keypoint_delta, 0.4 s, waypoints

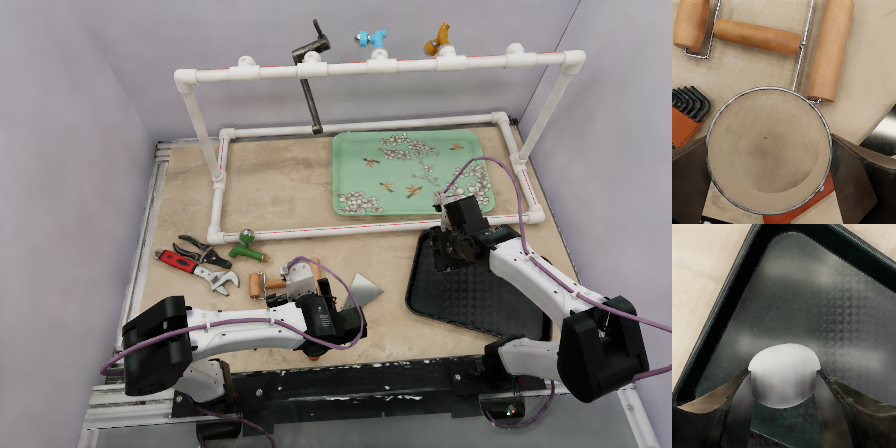R 246 891 429, -11 88 46, 97 0 23, 42. L -96 878 307, -28 64 72, 94 4 34, 80. Camera 971, -2 86 51, 100 2 0

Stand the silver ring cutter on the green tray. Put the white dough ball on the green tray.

R431493609495495501479494509 L481485553563501477564504544
